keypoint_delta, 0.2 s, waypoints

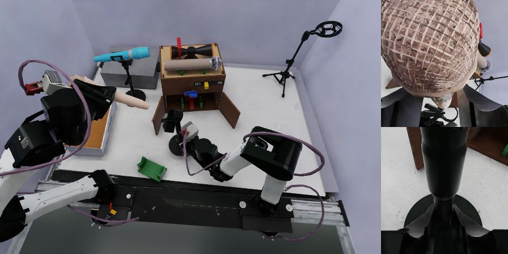R -26 771 427, -61 20 76, 77 -4 63, 17. L -234 471 413, -2 20 98, 61 -77 17, 33. Camera 849, 2 85 53, 100 -2 0

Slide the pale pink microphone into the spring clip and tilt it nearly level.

R467494504545474541523477514 L500500500480526494520474506
